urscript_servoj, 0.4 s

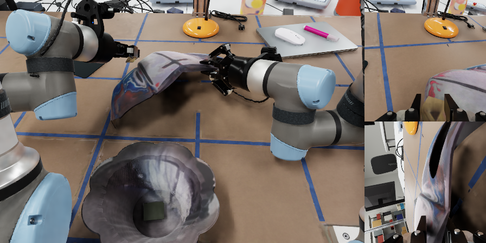R joints 99 -45 134 -245 -57 84, 507 -15 87, 67 66 -34, -33 -15 -93, 22. L joints -81 -117 -142 38 61 10, 548 196 97, 74 -37 -56, -33 -93 17, 30. Camera -68 11 481, 68 5 -73, 6 -100 -1
servoj([1.7237, -0.7923, 2.3374, -4.2846, -0.9901, 1.4663]) # right
rq_move(192) # right
servoj([-1.4133, -2.0408, -2.4806, 0.6642, 1.0585, 0.1682]) # left
rq_move(167) # left

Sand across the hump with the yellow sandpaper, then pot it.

rq_move(254) # right
servoj([-1.5820, -2.0040, -2.5608, 0.7867, 1.2865, -0.1768]) # left
rq_move(253) # left
